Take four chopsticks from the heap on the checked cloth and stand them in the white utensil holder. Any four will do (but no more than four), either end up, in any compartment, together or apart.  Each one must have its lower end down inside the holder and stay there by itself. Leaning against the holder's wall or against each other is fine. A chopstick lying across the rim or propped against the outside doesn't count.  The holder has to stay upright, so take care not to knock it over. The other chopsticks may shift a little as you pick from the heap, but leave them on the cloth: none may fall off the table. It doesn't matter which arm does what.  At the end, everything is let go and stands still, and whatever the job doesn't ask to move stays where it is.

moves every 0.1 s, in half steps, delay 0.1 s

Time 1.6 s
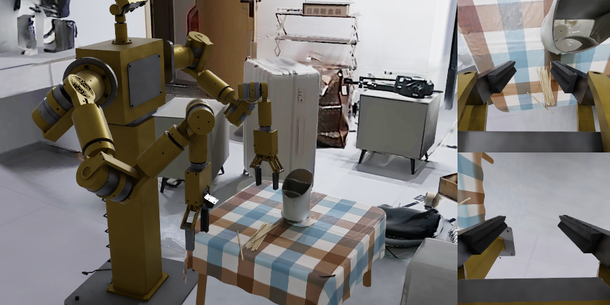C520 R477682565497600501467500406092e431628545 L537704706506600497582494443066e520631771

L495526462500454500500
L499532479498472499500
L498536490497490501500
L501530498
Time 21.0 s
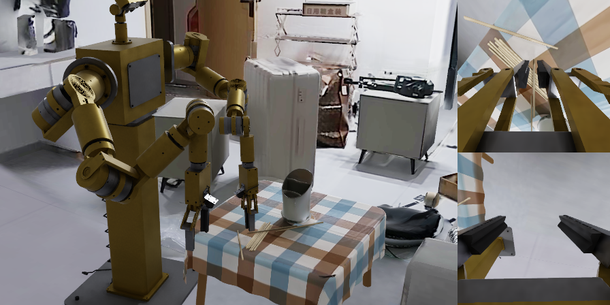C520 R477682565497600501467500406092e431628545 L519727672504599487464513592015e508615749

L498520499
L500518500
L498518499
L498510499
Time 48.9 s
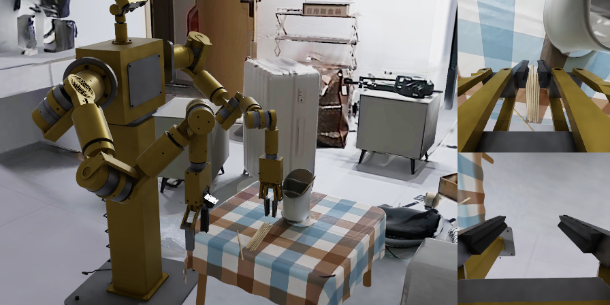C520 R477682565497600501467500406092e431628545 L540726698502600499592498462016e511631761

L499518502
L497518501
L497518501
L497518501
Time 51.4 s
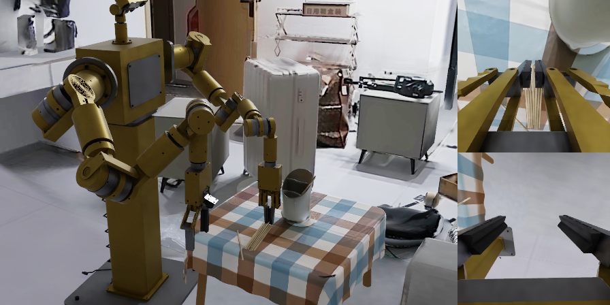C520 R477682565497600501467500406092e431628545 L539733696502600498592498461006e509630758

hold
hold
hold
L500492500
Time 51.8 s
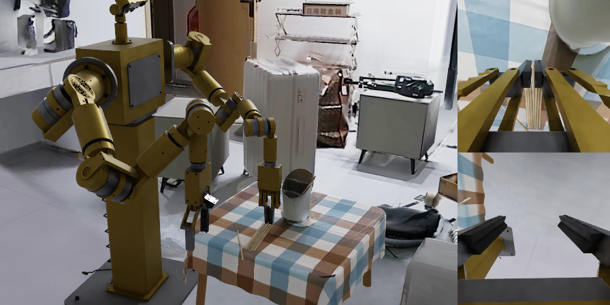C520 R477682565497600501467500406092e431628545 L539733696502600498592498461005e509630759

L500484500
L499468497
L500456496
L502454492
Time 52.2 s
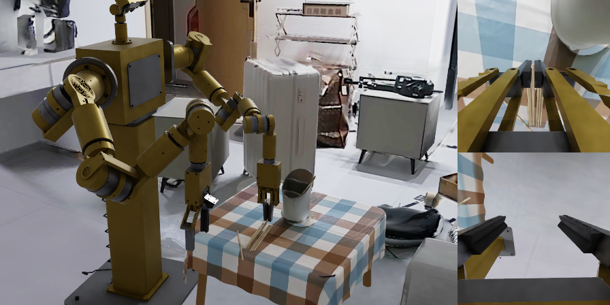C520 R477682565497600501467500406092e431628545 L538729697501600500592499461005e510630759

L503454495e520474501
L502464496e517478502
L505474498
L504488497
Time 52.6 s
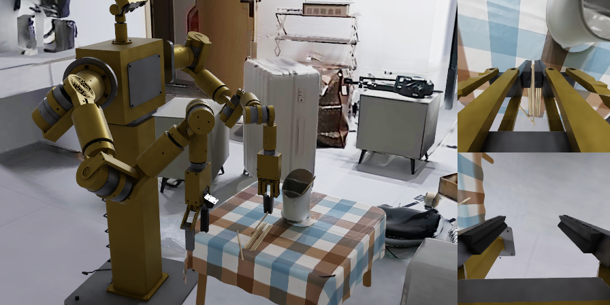C520 R477682565497600501467500406092e431628545 L538721696501600499592498461005e514627760

L502496496
hold
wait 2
L502482501504506496496
L503466504506514492496
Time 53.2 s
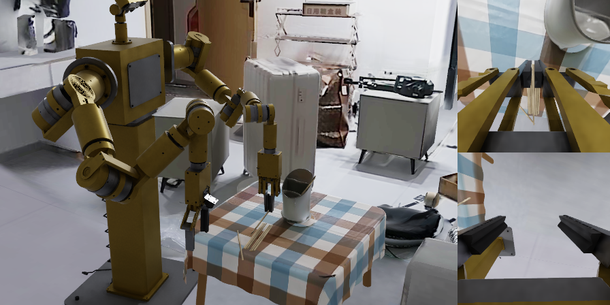C520 R477682565497600501467500406092e431628545 L539719697502600500592498461005e514626760

L505438503508526484496
L509418505513534479496
L521396502516542472496
L534378499519550467496
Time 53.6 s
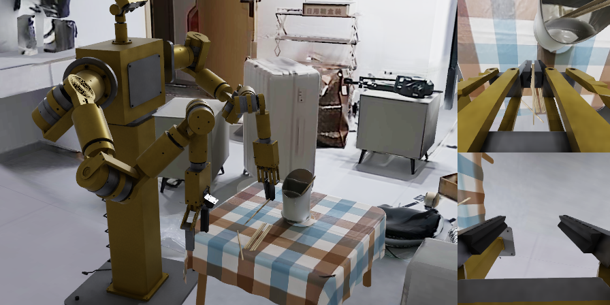C520 R477682565497600501467500406092e431628545 L540705699515599507581492442005e515620758

L545378491518552469496
L551382492519550467496
L560388492519550467496e518436496
L565394490519552467496e524438505
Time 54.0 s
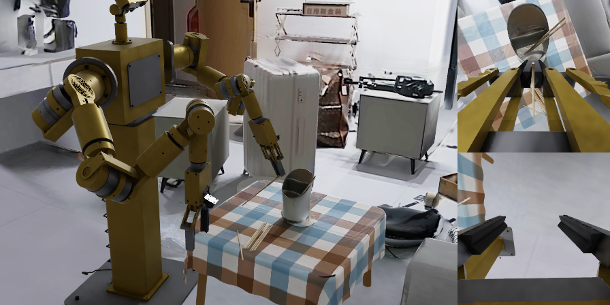C520 R477682565497600501467500406092e431628545 L550680698542590510549487414005e516609754

L573396492520550465496
L574406490519548467496
L572416490519550467496
L572426491521550468496
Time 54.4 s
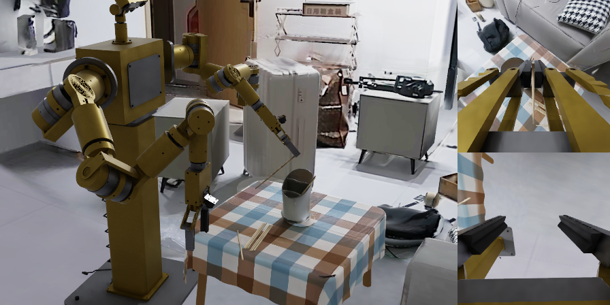C520 R477682565497600501467500406092e431628545 L564660695565576501508495400005e521600757

L568438489520548470496
L568446489518548469496
L560462492514534476496
L553474497510520485496
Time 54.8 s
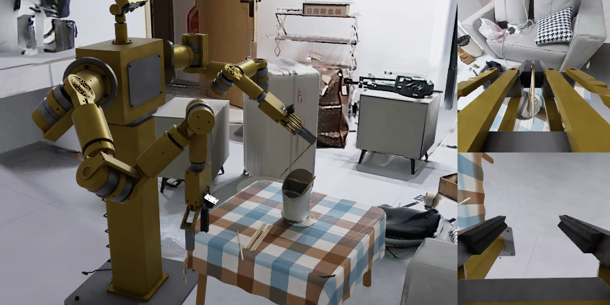C520 R477682565497600501467500406092e431628545 L578647691578560484472511405005e530596767

L539484493504510493496
L530494495
L515498496
L504498500
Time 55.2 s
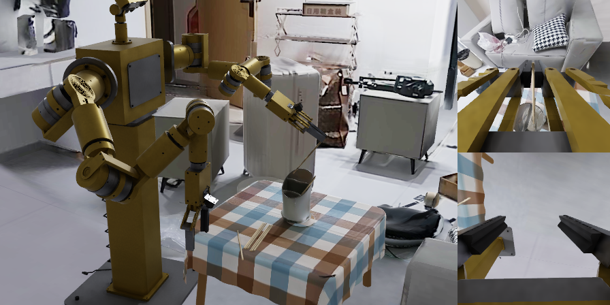C520 R477682565497600501467500406092e431628545 L585645690580557480466515407005e532594772

hold
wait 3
L501502498497500492496
L499506497495502484496
L494520499492506476496
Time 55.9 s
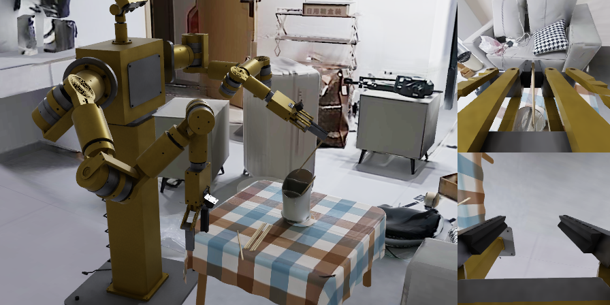C520 R477682565497600501467500406092e431628545 L586643689583552479466515407005e532596772

L494526499489506468496
L482564513496504480496
L470596528
L467604530
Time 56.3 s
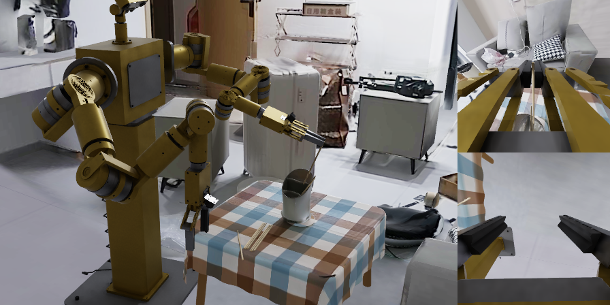C520 R477682565497600501467500406092e431628545 L583651690589536473466515407005e531607773

L467602530
L470590528
L475578523
L480560517
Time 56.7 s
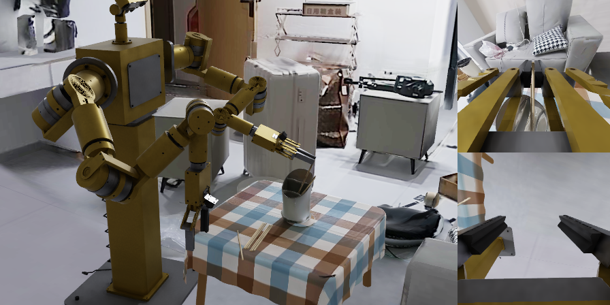C520 R477682565497600501467500406092e431628545 L577670695589537473466515407005e529619775

L484546514e488536510
L491530509e491526509
L494522508
L498508504
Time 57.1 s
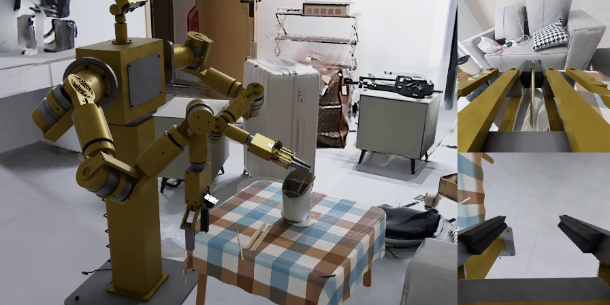C520 R477682565497600501467500406092e431628545 L574678698589537473466516407005e527625776

hold
hold
hold
L492500503500500500539
L487498504499500502539
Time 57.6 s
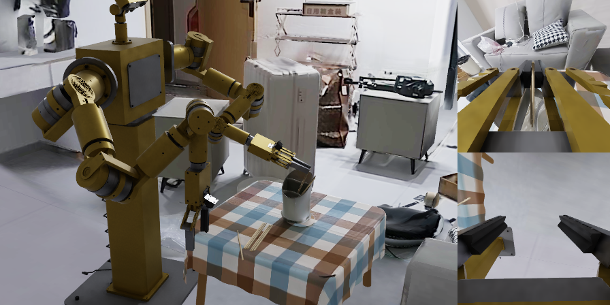C520 R477682565497600501467500406092e431628545 L574679698589537474466516407009e527625776

L478502504496494507531
L470506505495488511512
L462512499488476519500
L460518500484466528500
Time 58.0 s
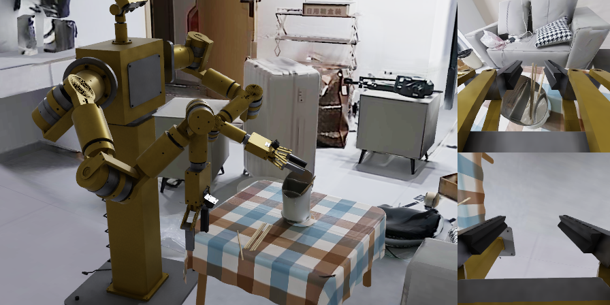C520 R477682565497600501467500406092e431628545 L570679701589541480473511404042e524626774

L447528494478462534500
L443536494478458536500
L441546493479456537500
L440550490478456538500
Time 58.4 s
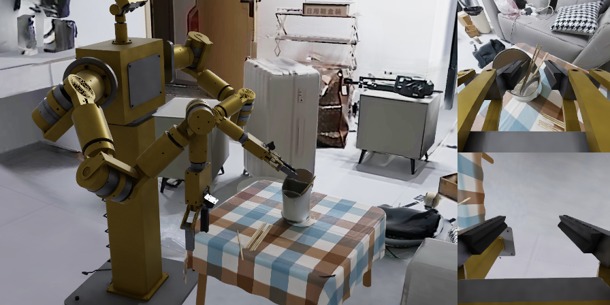C520 R477682565497600501467500406092e431628545 L561686702579561499504493400042e516628763

L444552492478456538500
L443554494477454537500
L447556494478454536500
L449560494478456538500
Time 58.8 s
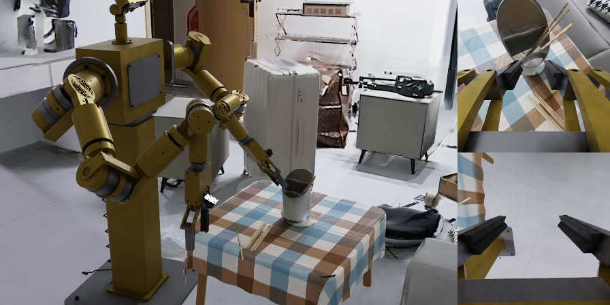C520 R477682565497600501467500406092e431628545 L551696701560579510537483409042e509628757

L455558495478456538500
L462556496479454537500
L470550498479454537500e523494516
L474546498478454538500e532496525
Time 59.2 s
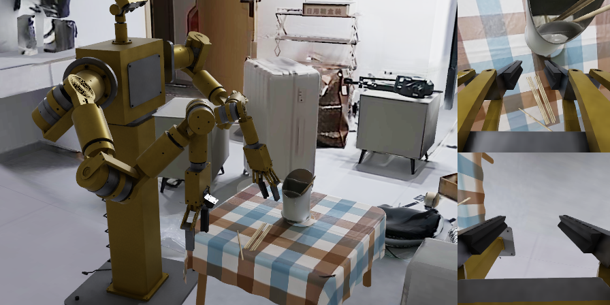C520 R477682565497600501467500406092e431628545 L539711700527596510574486434042e509628757

L491534500482460531500
L496528503484466528500
L499532502491478518500
L503538504496490507500
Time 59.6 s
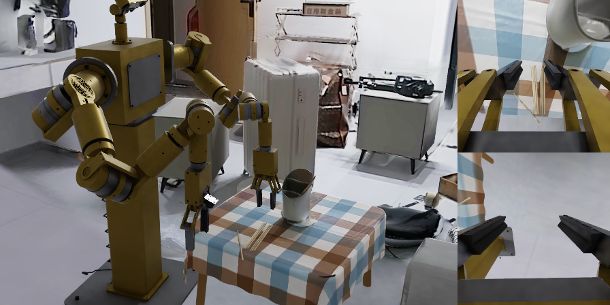C520 R477682565497600501467500406092e431628545 L536718699503600501591498458042e514629762

L499532502
L498524504
L497512501
hold
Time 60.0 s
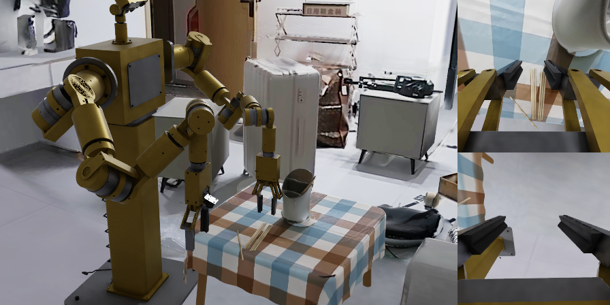C520 R477682565497600501467500406092e431628545 L536724699500600500592500461042e513631763

hold
hold
L492510498500500500469
L483518498500500500469
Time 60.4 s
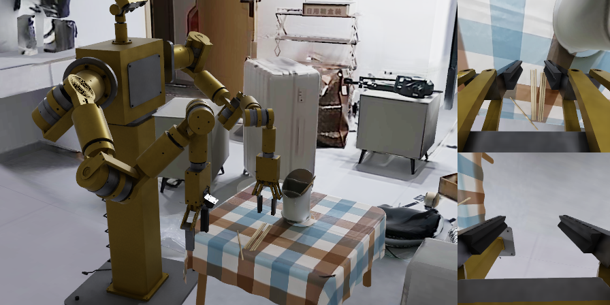C520 R477682565497600501467500406092e431628545 L536725699500600500592500461037e513631763

L487520500500500500479
L496520500
L499518502
L499516502
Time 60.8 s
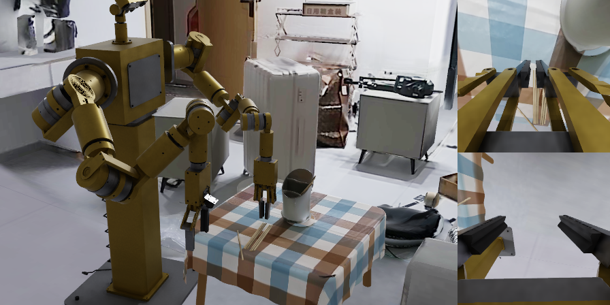C520 R477682565497600501467500406092e431628545 L534729699500600500592500461010e512633763

L500516500
L500518500
L498510499
hold
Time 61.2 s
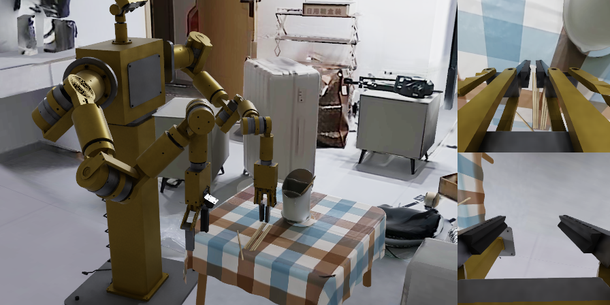C520 R477682565497600501467500406092e431628545 L535732699500600500592500461010e511634762

hold
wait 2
L498500495
L496500489
L494500486
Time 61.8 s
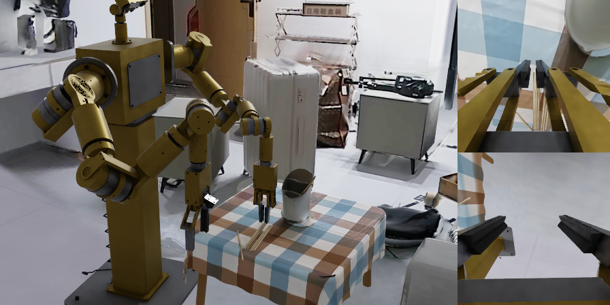C520 R477682565497600501467500406092e431628545 L534733699500600500592500461010e510633762

L496500487
L496502491
L497504496
hold
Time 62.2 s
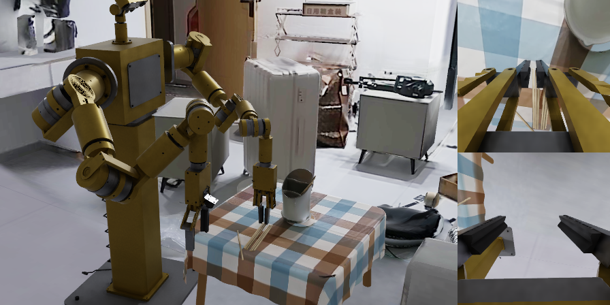C520 R477682565497600501467500406092e431628545 L534733697501600500592499461010e508632759

hold
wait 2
L499500497
hold
L498500495
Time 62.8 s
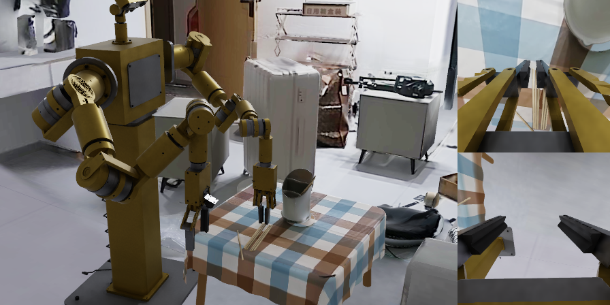C520 R477682565497600501467500406092e431628545 L534733697501600500592499461011e508632759

L497500492
L496500494
L497500496
hold
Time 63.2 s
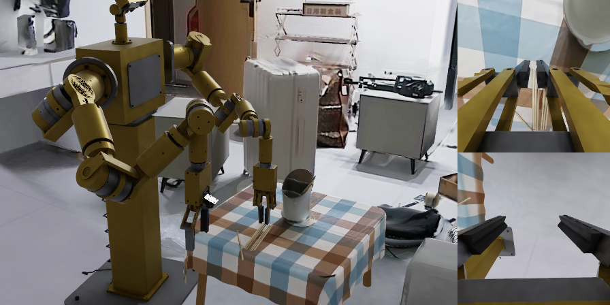C520 R477682565497600501467500406092e431628545 L534733697501600501592500461012e508631758

hold
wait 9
L500500500
L501498503
L499500502
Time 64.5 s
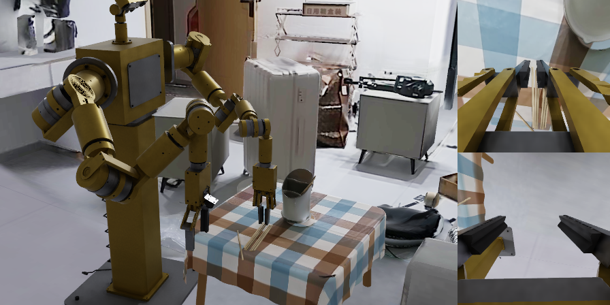C520 R477682565497600501467500406092e431628545 L533733695501600500592499461012e507631758

L499500497
L496500494
L496498491
L498498495
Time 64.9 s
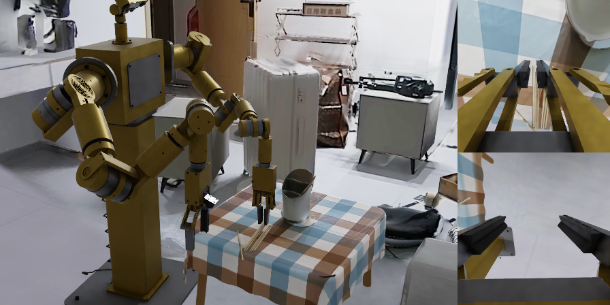C520 R477682565497600501467500406092e431628545 L533733695501600500592500461012e507631758

hold
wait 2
L500502500
hold
L500500500500500500489
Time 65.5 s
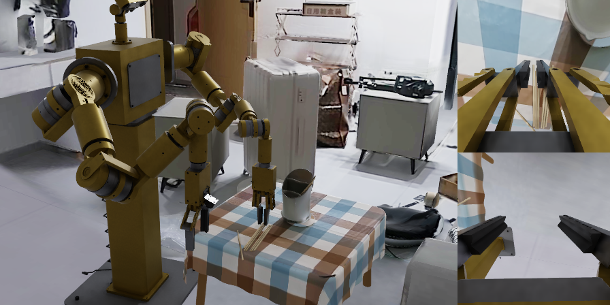C520 R477682565497600501467500406092e431628545 L533733695500600500592500461012e507631757

L500500500500500500488
L499500497500500500495
hold
hold
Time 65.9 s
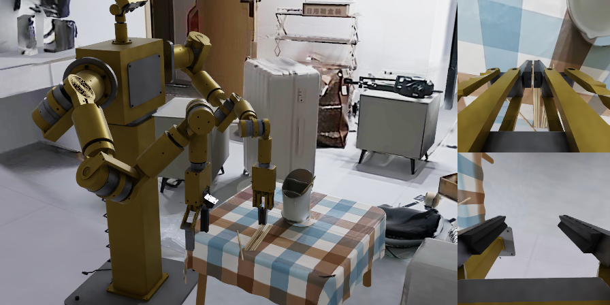C520 R477682565497600501467500406092e431628545 L532733695500600500592500461003e507631757

hold
L500492500
L500484500
L502470501
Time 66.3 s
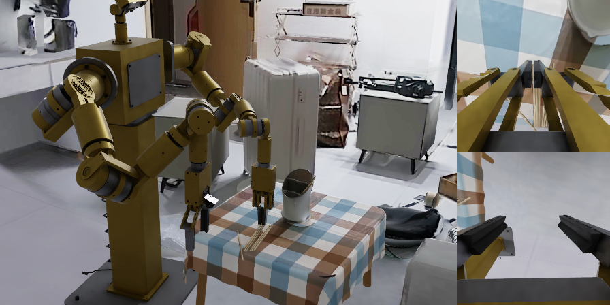C520 R477682565497600501467500406092e431628545 L532732694500600500592500461003e507630757

L502458501
L503454499
L504454497e524478505
L504466497e521478504
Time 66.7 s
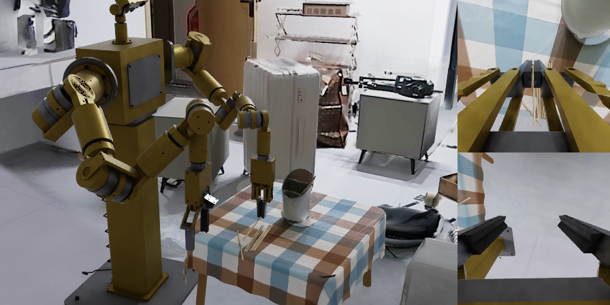C520 R477682565497600501467500406092e431628545 L531724694500600500592500461003e510629758

L508476502
L504488500
L503496499
hold
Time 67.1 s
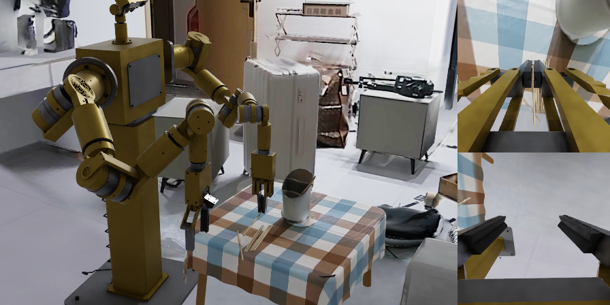C520 R477682565497600501467500406092e431628545 L532720694500600500592500460003e512626759

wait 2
L498490504504506496498
L499478506506512492498
L503458508510524485498
L504440509513534479498
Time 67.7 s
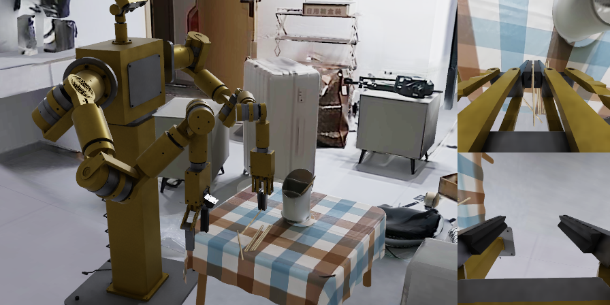C520 R477682565497600501467500406092e431628545 L532716696505600504589498455003e512625758

L519416507516544472498
L532400507520550470498
L546392498521552468498
L560390497521552468498
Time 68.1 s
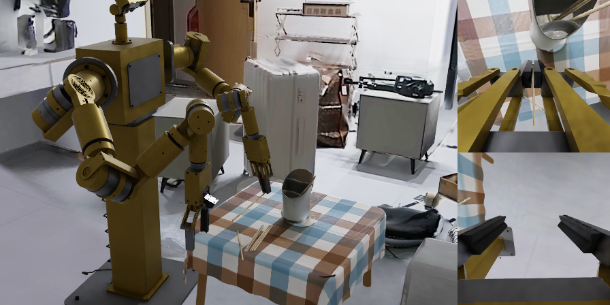C520 R477682565497600501467500406092e431628545 L537698699527595512567490426003e512618754

L570388495521550468498e519436494
L577388494519550467498e526436502
L589388493520550465498
L589396491521550468498
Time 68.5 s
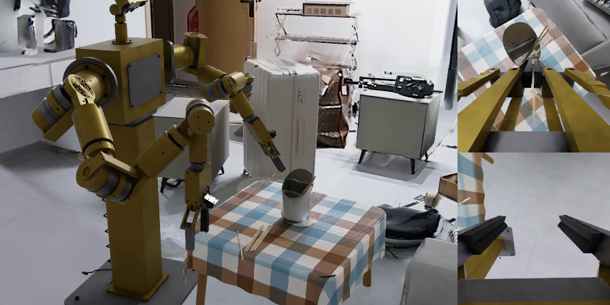C520 R477682565497600501467500406092e431628545 L552675697554584510529492405003e515606753

L588402490521550468498
L586410490519550467498
L584422489521550468498
L581432491521548468498
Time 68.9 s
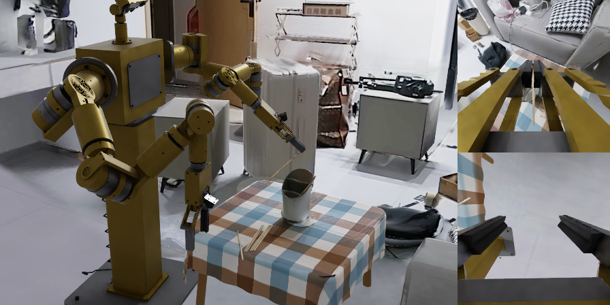C520 R477682565497600501467500406092e431628545 L567657694572569498493504400003e523599758

L569450492513532478498
L561464495509516487498
L544478493504506493498
L530490493
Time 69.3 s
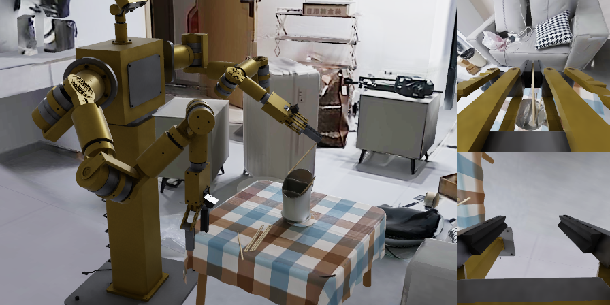C520 R477682565497600501467500406092e431628545 L582646691581557484469519407003e530594768

L515496496
L504498502
hold
hold
